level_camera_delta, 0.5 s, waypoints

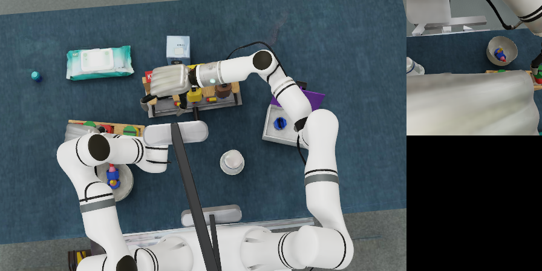R -105 1322 320, -18 70 -69, -98 -13 12, 75, tips -22 82 134, -31 150 145, -32 81 87, -42 81 67, -56 83 54. L -324 1416 290, 7 86 51, -99 2 10, 35, tips -3 93 122, 13 128 146, 18 80 84, 35 78 77, 50 82 63. Camera 1569, 0 98 19, 100 0 0

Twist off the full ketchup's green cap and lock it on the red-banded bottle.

R500500500500500500504t500500500i500499500 L467495503503495500465t500499501i500500500
